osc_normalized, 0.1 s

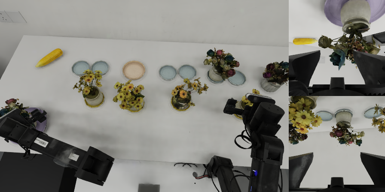R 230 -354 266, 83 -18 -53, 21 98 0, 87. L 151 547 167, 57 57 -59, -71 71 -1, 63. Camera -87 22 889, 46 2 -89, 5 -100 0

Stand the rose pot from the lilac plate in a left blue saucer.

[0.000, 0.000, 0.000, 0.000, 0.000, 0.000, -1.00, -0.006, -0.001, 0.006, 0.005, -0.002, 0.001, -0.41]
